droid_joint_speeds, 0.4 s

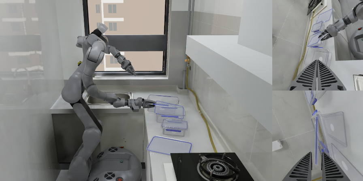R joints -73 11 -37 -71 104 22 38, 452 85 129, 99 12 -11, -15 32 -94, 31. L joints 136 34 -63 -128 2 -36 -37, 281 341 330, 62 -49 -61, -73 -7 -69, 0. Base. Camera 260 -1877 978, 2 94 -34, 100 -2 0

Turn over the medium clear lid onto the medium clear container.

[0.17, -0.04, -0.12, 0.06, 0.19, 0.08, -0.02, 1.00, 0.00, 0.00, 0.00, 0.00, 0.00, 0.00, 0.00, 1.00, 0.000, 0.000, 0.000]
